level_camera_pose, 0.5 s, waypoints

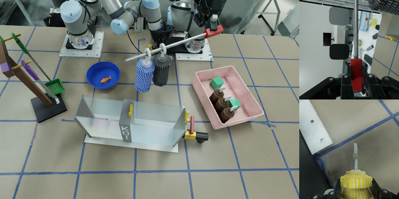R 123 728 751, 30 94 -15, -45 0 -90, 52. L 200 301 419, 12 34 -93, -11 94 32, 20. Camera 796, 6 87 50, 100 -7 0
R531682438530594485455500410052 L550575355512534407489594532020

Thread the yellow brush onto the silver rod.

R532678434534592482453500412012 L550575355512534407489594532000
